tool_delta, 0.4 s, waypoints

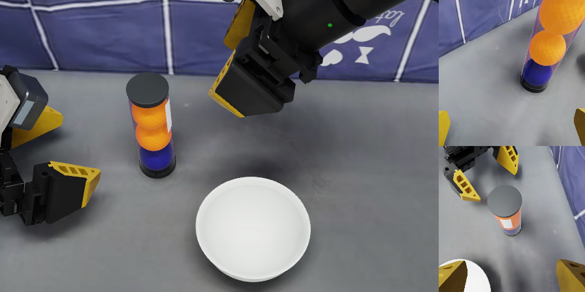R 9 411 391, -69 72 10, 19 5 98, 65. L -160 532 384, 81 36 47, 54 -12 -83, 93. Camera 583, 0 81 59, 100 0 0

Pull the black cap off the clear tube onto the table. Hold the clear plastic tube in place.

R524491519507509488499 L507520506489512516500
